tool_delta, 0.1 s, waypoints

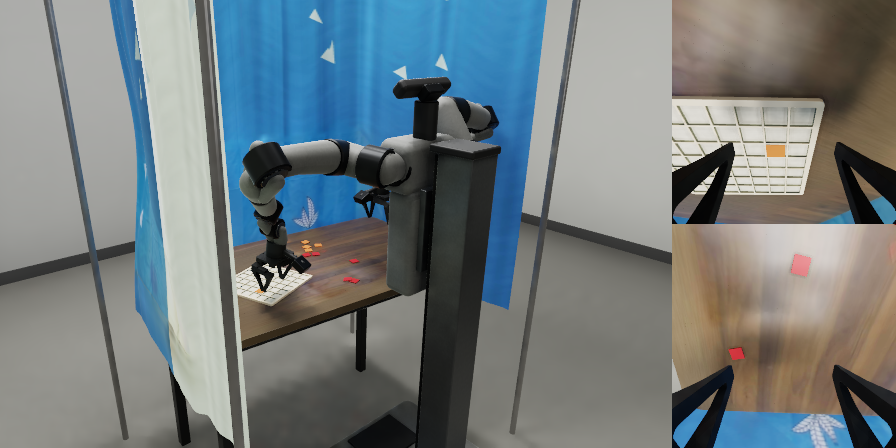R 148 572 1631, -2 100 1, -66 -2 75, 89. L -184 663 1330, -13 99 7, -48 0 -88, 89. Camera 719, 0 34 94, 100 0 0

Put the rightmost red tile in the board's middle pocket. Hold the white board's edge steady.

R500500500500500500499 L507531517500491501500
